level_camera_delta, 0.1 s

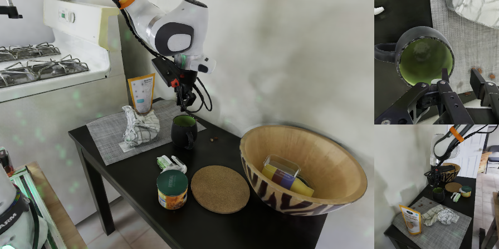R -4 358 684, -9 98 17, -43 -19 88, 35. Camera 513, 3 54 84, 100 -5 0

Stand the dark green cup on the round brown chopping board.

R498527504500500500499
